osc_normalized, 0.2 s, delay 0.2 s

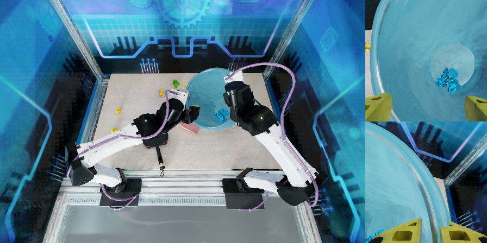R 305 -230 405, 90 -23 -36, -6 -90 43, 8. L 271 -36 331, 74 -53 -42, -47 -85 23, 57. Camera -171 -9 967, 50 1 -87, 0 -100 -1

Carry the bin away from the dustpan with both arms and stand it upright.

[0.000, 0.000, 0.000, 0.000, 0.000, 0.000, 1.00, 0.009, 0.030, -0.021, -0.053, 0.002, 0.078, -0.25]
